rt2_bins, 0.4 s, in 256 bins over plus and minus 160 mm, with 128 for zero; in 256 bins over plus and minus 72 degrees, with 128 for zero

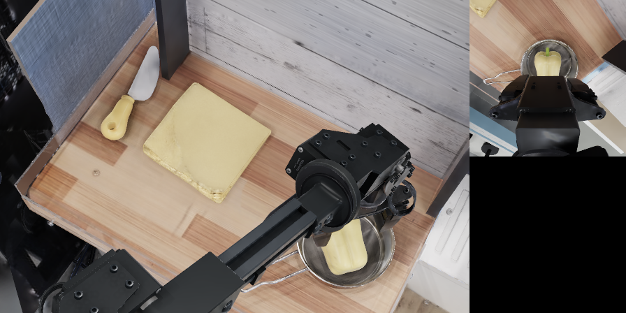R 341 -72 81, 0 1 -100, 71 -70 -1, 50. Camera 72 -106 778, 36 21 -91, 52 -86 0

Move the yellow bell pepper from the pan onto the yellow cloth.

0 127 128 114 128 127 127 0
